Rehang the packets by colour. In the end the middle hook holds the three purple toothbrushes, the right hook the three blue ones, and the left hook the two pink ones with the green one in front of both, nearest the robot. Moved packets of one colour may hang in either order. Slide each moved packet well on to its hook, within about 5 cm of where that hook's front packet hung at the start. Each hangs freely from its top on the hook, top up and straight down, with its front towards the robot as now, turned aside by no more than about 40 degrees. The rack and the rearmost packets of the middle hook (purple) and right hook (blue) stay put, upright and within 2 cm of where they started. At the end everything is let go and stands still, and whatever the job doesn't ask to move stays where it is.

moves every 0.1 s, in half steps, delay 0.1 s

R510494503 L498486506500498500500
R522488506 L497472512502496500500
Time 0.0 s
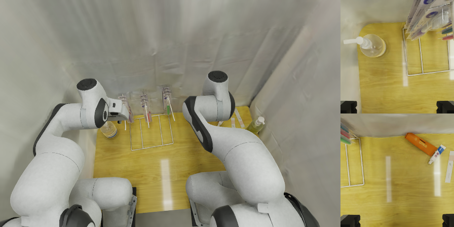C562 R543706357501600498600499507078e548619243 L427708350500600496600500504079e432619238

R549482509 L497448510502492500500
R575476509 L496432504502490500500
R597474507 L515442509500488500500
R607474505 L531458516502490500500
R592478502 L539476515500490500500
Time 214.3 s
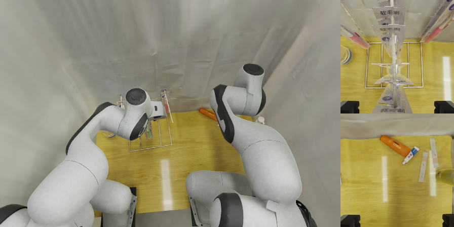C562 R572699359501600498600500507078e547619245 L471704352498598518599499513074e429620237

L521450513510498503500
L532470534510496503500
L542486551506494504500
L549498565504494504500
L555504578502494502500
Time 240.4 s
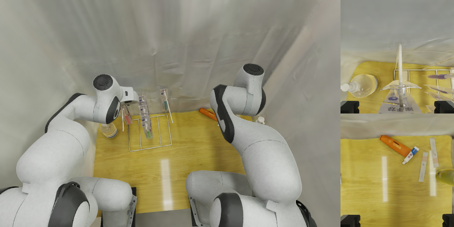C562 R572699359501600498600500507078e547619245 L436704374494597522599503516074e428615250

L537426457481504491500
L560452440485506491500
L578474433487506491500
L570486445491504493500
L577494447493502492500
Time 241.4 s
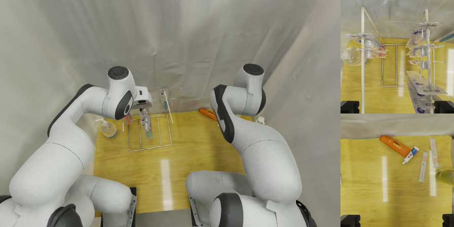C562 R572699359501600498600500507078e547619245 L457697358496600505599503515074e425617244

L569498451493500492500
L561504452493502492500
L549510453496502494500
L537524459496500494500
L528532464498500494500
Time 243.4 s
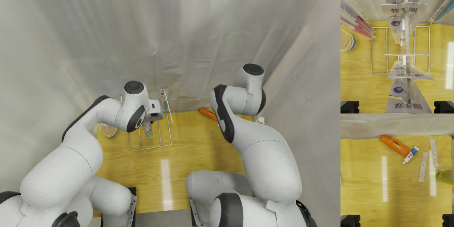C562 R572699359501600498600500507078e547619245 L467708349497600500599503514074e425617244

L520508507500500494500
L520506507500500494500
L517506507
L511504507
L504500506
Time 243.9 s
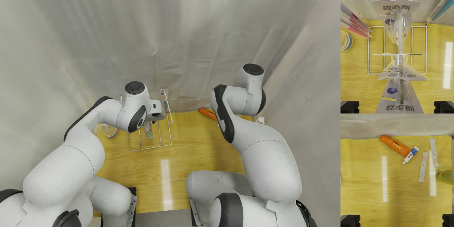C562 R572699359501600498600500507078e547619245 L469709349499600500599501515074e426617245

L500498506
L500494504
L498494504
L498496502
hold
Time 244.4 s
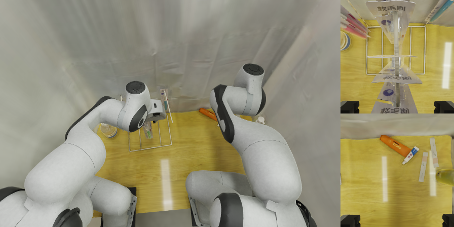C562 R572699359501600498600500507078e547619245 L470709350500600500599500515074e426617246

hold
hold
hold
hold
hold
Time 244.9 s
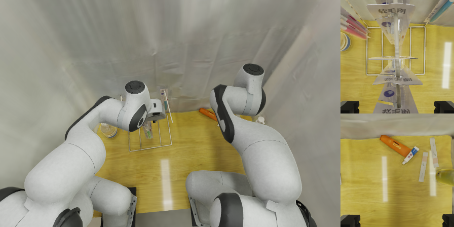C562 R572699359501600498600500507078e547619245 L470709350500600500599500514074e426617246

hold
L500500498500500500495
L500500498500500500495
L500500498500500500495
L498500498500500500495
L498500498500500500495
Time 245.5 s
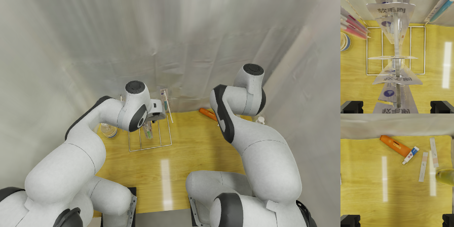C562 R572699359501600498600500507078e547619245 L470709350500600500599500514057e427617246

L500500500500500500495
L500498500500500500495
L500498500500500500495
L500498500500500500495
L500498500500500500495
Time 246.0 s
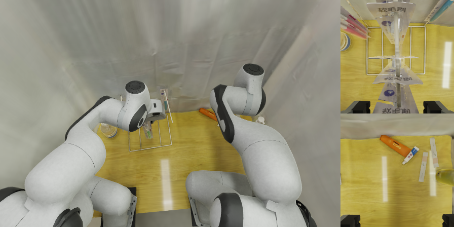C562 R572699359501600498600500507078e547619245 L470709350500600500599500514043e427617246

L500498500500500500495
L500498500500500500495
L500498500500500500495
L500498500500500500495
L500498500500500500495
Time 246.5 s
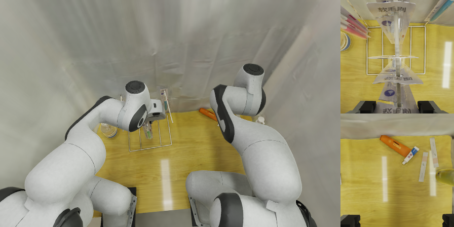C562 R572699359501600498600500507078e547619245 L470709350500600500599501514041e427617246

L500498500500500500495
L502492504502500500507
L502486506
L502488502
L500492498
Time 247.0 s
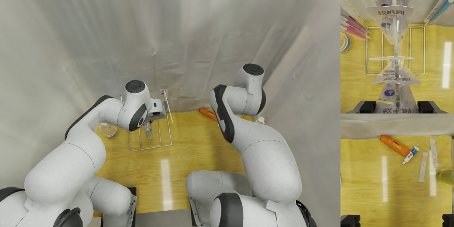C562 R572699359501600498600500507078e547619245 L470708350500600500599500514041e427617245

L497496484
L496498472
L499498460
L502498448
L504498440
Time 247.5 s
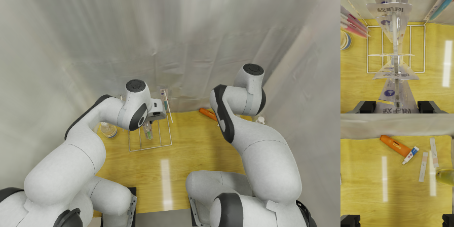C562 R572699359501600498600500507078e547619245 L470708348499600498599501514041e426617244

L505498433
L505498431506496498500
L505498433506496498500
L496498434506494500500
L487498433506494500500
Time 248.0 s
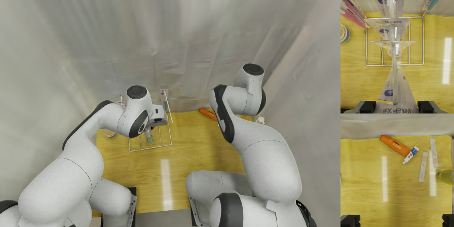C562 R572699359501600498600500507078e547619245 L472707340500600497599501512041e423621236

L456496441506494500500
L430494451506494500500
L409492460508494497500
L394492469508498497500
L396496477508500499500
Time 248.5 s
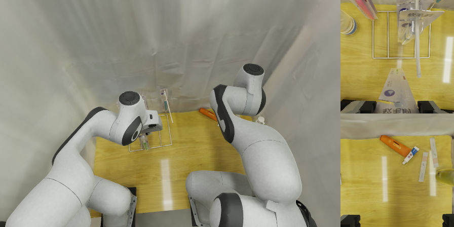C562 R572699359501600498600500507078e547619245 L463705333500600496599500515041e420626227

L406500480508500501500
L421504485508500501500
L435506488508500501500
L448510498506502502500
L458510503506502504500
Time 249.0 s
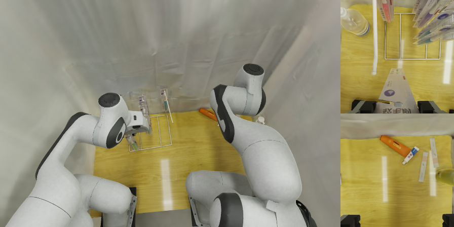C562 R572699359501600498600500507078e547619245 L450704332501600498599499515041e419632219

L464512506506502504500e505508488
L474512504506502504500
L479512509506502504500
L481512513506500504500
L485512513506500504500
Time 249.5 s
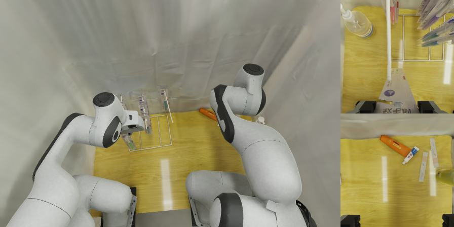C562 R572699359501600498600500507078e547619245 L447704333501600498599499515041e420632218

L485512515
L485512517
L485512517
L485512517
L487514517
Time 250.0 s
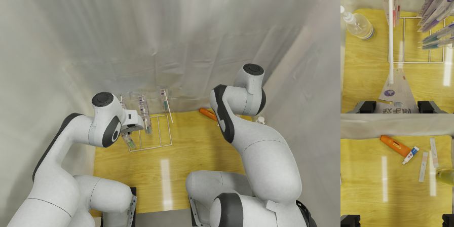C562 R572699359501600498600500507078e547619245 L446704334501600499599499516041e421632218

L487512515
L489512513
L489512513
L489510513
L491510511
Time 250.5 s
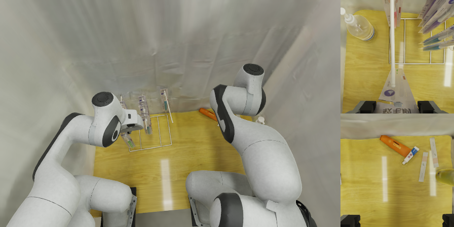C562 R572699359501600498600500507078e547619245 L445704335500600500599500515041e421632219

L496510504
L500506502
L502504498
L504502498
L504500496
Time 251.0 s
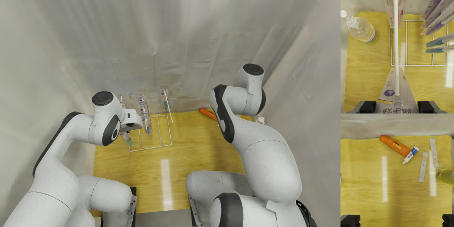C562 R572699359501600498600500507078e547619245 L445705336500600500599500515041e421630220

L504500496
L504500496
L502500498
L502498498
hold
hold
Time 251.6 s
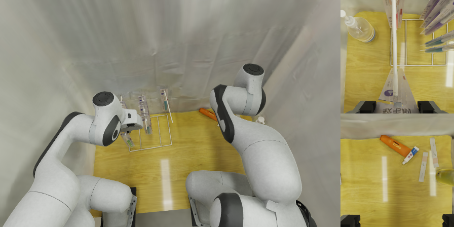C562 R572699359501600498600500507078e547619245 L445706336500600500599500515041e421630220

L500498502
L500500506
L499500510
L499500512
L497502512
L497502514
L497502516
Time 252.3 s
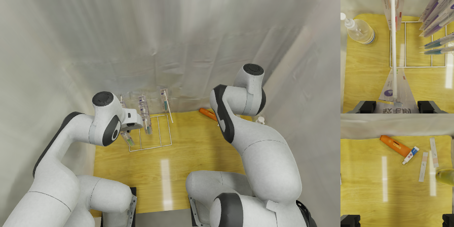C562 R572699359501600498600500507078e547619245 L445705337500600502599500515041e421630221

L495502518
L495502516
L497502514
L497502512
L497500512
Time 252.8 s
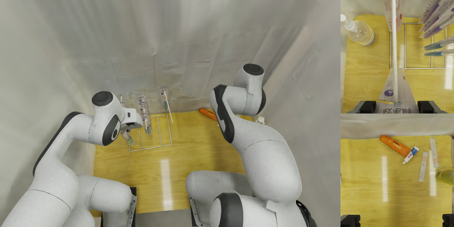C562 R572699359501600498600500507078e547619245 L445706338500600502599500515041e421629222

L497500512
L497498512
L497498512
L499498510
L498498506
L498498502
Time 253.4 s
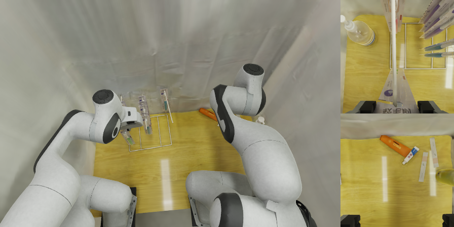C562 R572699359501600498600500507078e547619245 L445706339500600501599500515041e421628224

hold
L496498498
L496498496
L498498496
L500498496
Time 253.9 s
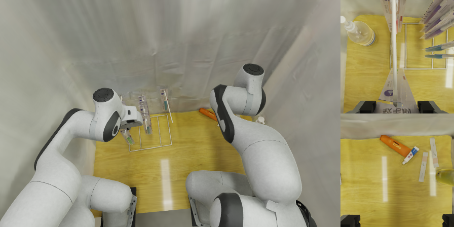C562 R572699359501600498600500507078e547619245 L444706340500600500599500515041e422627225

L500498496
L502498496
L502498496
L502498496
L502498496
L502498496
L502498496
L502498496
L502498496
L500500496
L500500496
L500502496
L500502496
L500504496
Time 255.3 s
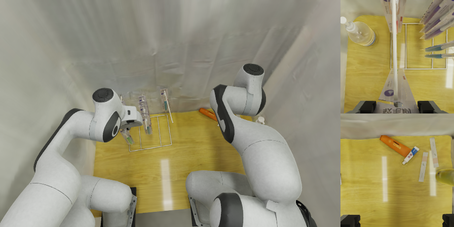C562 R572699359501600498600500507078e547619245 L444705340500600500599500515041e422628224

L500504498
L500504498
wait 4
L501502508
L499506514
L498510526
L495514538
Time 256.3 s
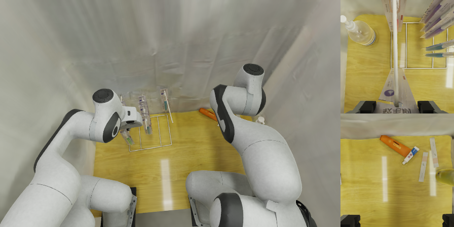C562 R572699359501600498600500507078e547619245 L444706339500600501599500515041e422627224

L491518549
L490524559
L489524567494502500500
L487520573492502501500
L487514577492502501500
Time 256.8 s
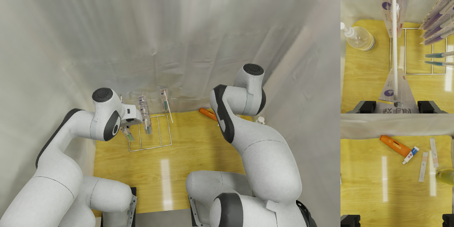C562 R572699359501600498600500507078e547619245 L443707345501600503599499515041e423624229

L487512579492502503500
L485510579494502502500
L485512579494502502500
L485512579494502502500
L485512577494502502500
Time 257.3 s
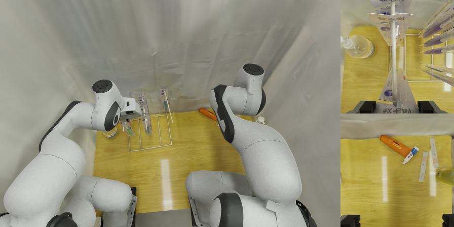C562 R572699359501600498600500507078e547619245 L442708354501600502599498515041e425619239

L486514565494500504500
L486514561
L488514557
L488514553
L489512547
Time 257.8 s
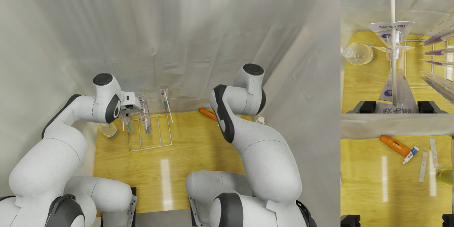C562 R572699359501600498600500507078e547619245 L441708360501600501599499515041e426616247

L489512545
L489510547
L489510545
L485510543
L481510539
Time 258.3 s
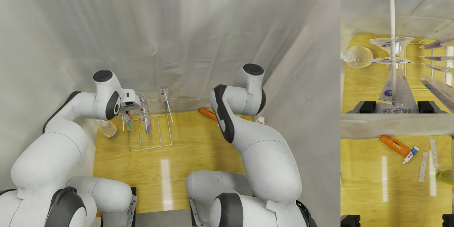C562 R572699359501600498600500507078e547619245 L441707363501600501599499516041e426615250

L482512535
L486512531
L490514529
L492514529
L492514529
L492514529
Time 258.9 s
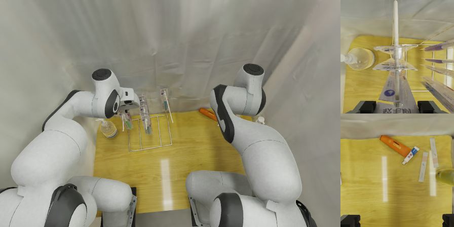C562 R572699359501600498600500507078e547619245 L440707364501600501599499515041e427615252

L492514527
L495516518
L499514510
L500510502
hold
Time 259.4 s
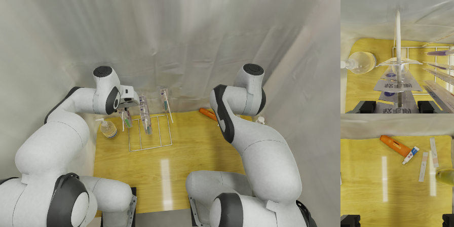C562 R572699359501600498600500507078e547619245 L438709368499600500599501515041e427614256

L502500494
L501498492
L501498492
L501498492
L501498492
L501498492
L501498492
L501498492
L501498492
L501498492
L501498492
L502498494
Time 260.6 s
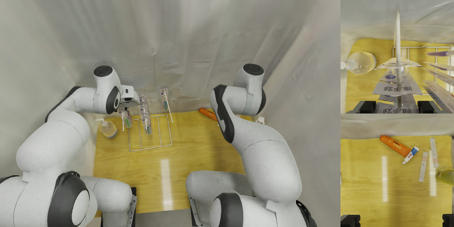C562 R572699359501600498600500507078e547619245 L438709368499600500599501515041e427614257

L502500496
hold
hold
hold
hold
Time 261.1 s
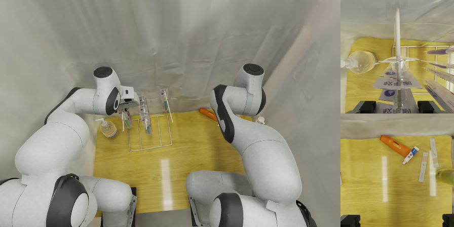C562 R572699359501600498600500507078e547619245 L439709367499600500599501515041e427614256

L500500502500500500533
L500498502500500500533
L500484506502500500523
L499470510506500500500
L497444508510500499500
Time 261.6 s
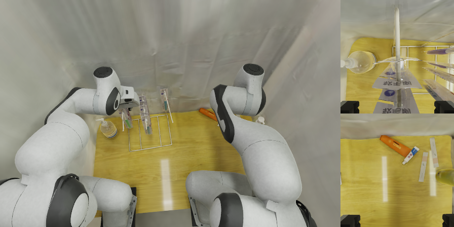C562 R572699359501600498600500507078e547619245 L439708367499600500599500515075e427614254

L494420506512500501500
L515424489512500501500
L534436474510500503500
L562462464510500503500
L581482458508498503500
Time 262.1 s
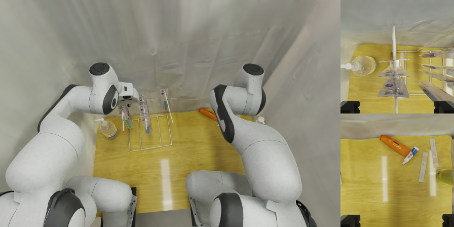C562 R572699359501600498600500507078e547619245 L442697366499600508599500513074e426616247

L581498460506496502500
L585504460504494500500
L588502464506494498500
L590500466506494498500
L584504468508494495500
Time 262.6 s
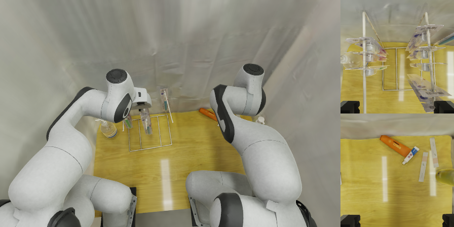C562 R572699359501600498600500507078e547619245 L457697359496599510599503512074e425618242

L576510471508494495500
L555524476506494496500
L537534481504494496500
L524542492504494494500
L518542499502494494500
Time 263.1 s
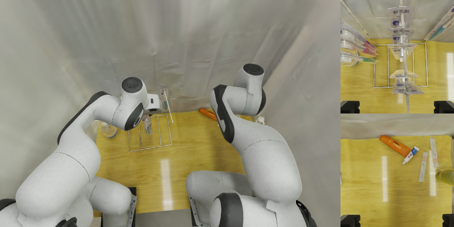C562 R572699359501600498600500507078e547619245 L466701354495599513599503512074e425619240

L516538503502494494500
L517532507500494494500
L519528513500494494500
L519526515500494494500
L519526517498494494500
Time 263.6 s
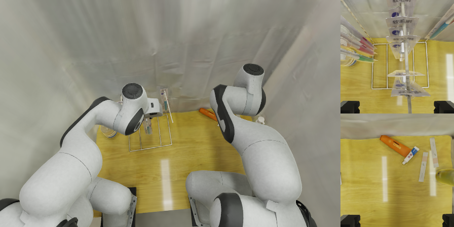C562 R572699359501600498600500507078e547619245 L466705354496599515599502512074e426618241

L519526517498494496500
L519524519498494496500
L519522521498494496500
L517518519498494496500
L517516517498494496500
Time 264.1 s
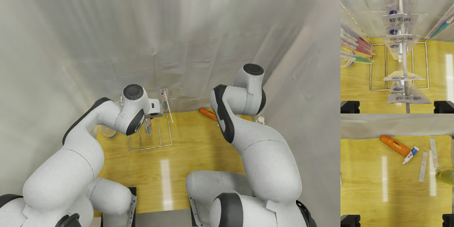C562 R572699359501600498600500507078e547619245 L466708355496599515599502512074e426618242

L515512515498494496500
L515510515498494496500
L515508515498494496500
L515508515498494496500
L513508513
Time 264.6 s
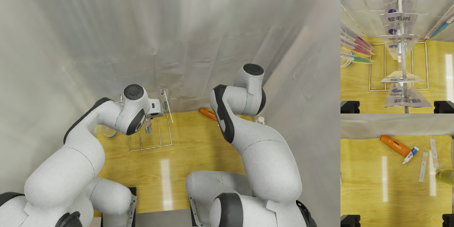C562 R572699359501600498600500507078e547619245 L467708355497599514599501513074e427617244

L509506513
L505502512
L501498508
L498496504
L498496498
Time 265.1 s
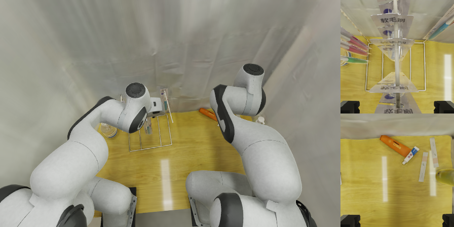C562 R572699359501600498600500507078e547619245 L469710357498599513599500515074e428616247

L498496496
L498498494
L498498494
L498498494
L498498494
L498498494
L498498494
L498498494
L498498494
L498498494
L498498494
L498498494
L498498494
L498500496
hold
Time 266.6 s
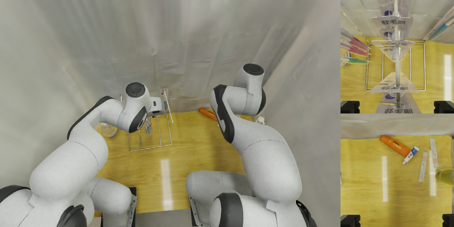C562 R572699359501600498600500507078e547619245 L468709357498599513599500515074e428616246

hold
hold
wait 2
L502500502500502500495
L502500502500502500495
L502500502500502500495
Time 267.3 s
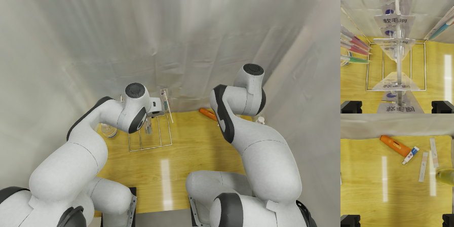C562 R572699359501600498600500507078e547619245 L468709357498599513599500515065e428616246

L502500502500502500495
L502500502500500500495
L502500502500500500495
L502500502500500500495
L502500502500500500495
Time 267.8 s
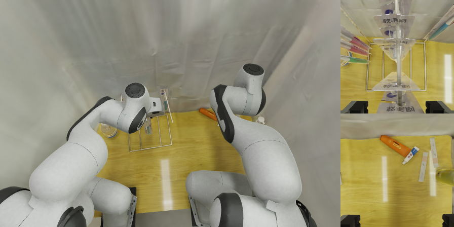C562 R572699359501600498600500507078e547619245 L468709357498599513599500515046e428616246

L502500502500500500495
L502500502500500500495
L502500502500500500495
L502500502500500500495
L502500502500500500495
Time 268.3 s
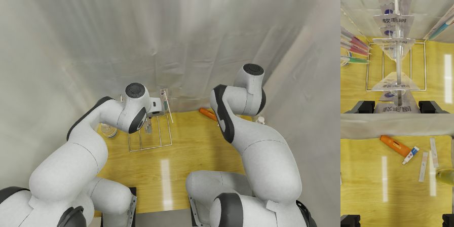C562 R572699359501600498600500507078e547619245 L468709357498599513599500515041e428616246

L500500502500500500495
L500500502500500500495
L500500502500500500495
L502494504500500500507
L505486508
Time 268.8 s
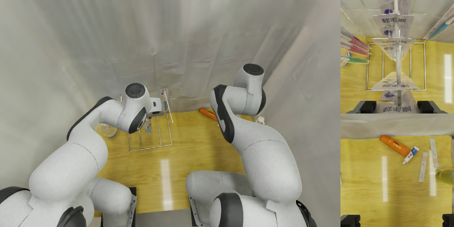C562 R572699359501600498600500507078e547619245 L468709357498599514599500515040e428616246

L504488506
L502490502
L499496486
L496498472
L499498458
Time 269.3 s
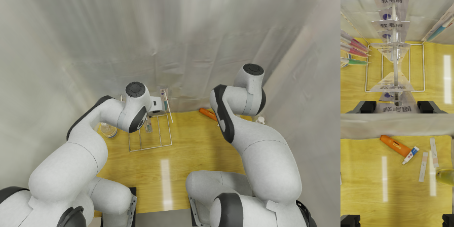C562 R572699359501600498600500507078e547619245 L469708357498599514599500514041e428617245

L500498446
L502496438
L501496434
L501496432504494500500
L501496432504494500500
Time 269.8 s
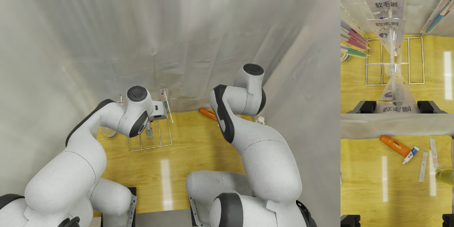C562 R572699359501600498600500507078e547619245 L471708350498599513599501512041e425619240

L501496432502494500500
L501496434502494500500
L506498435502494500500
L512498437502494500500
L527500452502494500500
